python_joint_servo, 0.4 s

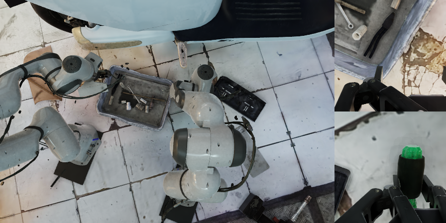R joints 13 14 3 -144 7 161 -1, 458 -168 36, 3 6 -100, -17 98 6, 36. L joints -34 -41 45 -173 48 138 -65, 314 312 135, 12 5 -99, -51 86 -1, 89. Camera 118 -171 1338, 13 8 -99, 35 -94 -3
right.servo_j([0.227, 0.246, 0.054, -2.510, 0.120, 2.802, -0.025])
right.gripper.move(0.036)
left.servo_j([-0.586, -0.714, 0.777, -3.013, 0.839, 2.414, -1.130])
left.gripper.move(0.089)

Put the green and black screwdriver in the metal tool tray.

right.servo_j([0.221, 0.127, 0.059, -2.548, 0.115, 2.721, -0.052])
right.gripper.move(0.000)
